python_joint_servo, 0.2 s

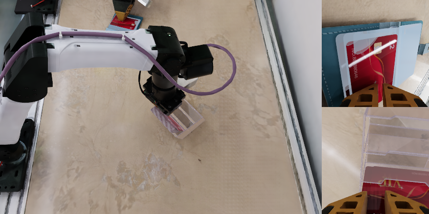R joints 14 124 104 -71 -1 -30, 401 -203 80, -1 0 -100, 69 -72 -1, 16. L joints -4 112 60 -50 44 15, 270 170 26, -19 -67 -71, -20 -69 70, 0. Camera 382 -537 753, 2 44 -90, 100 -3 1
right.servo_j([0.248, 2.157, 1.814, -1.237, -0.012, -0.532])
right.gripper.move(0.016)
left.servo_j([-0.071, 1.947, 1.056, -0.872, 0.761, 0.265])
left.gripper.move(0.000)

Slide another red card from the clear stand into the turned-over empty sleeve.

right.servo_j([0.250, 2.168, 1.837, -1.260, -0.006, -0.560])
right.gripper.move(0.015)
left.servo_j([-0.085, 1.955, 1.061, -0.859, 0.717, 0.258])
